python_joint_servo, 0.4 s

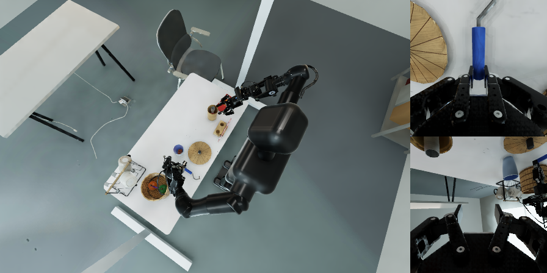R joints 59 -83 -4 119 -98 -7 8, 337 -216 280, 61 61 -51, -66 74 10, 58. L joints -53 28 -13 -59 55 -50 24, 354 225 45, -2 -25 -97, 4 97 -25, 20. Camera 147 261 1297, 16 -25 -95, -85 -53 0
right.servo_j([1.030, -1.447, -0.064, 2.074, -1.707, -0.123, 0.138])
right.gripper.move(0.058)
left.servo_j([-0.924, 0.492, -0.225, -1.034, 0.958, -0.878, 0.422])
left.gripper.move(0.020)

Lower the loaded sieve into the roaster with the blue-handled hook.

left.servo_j([-0.923, 0.453, -0.206, -0.967, 1.009, -0.868, 0.358])
left.gripper.move(0.006)
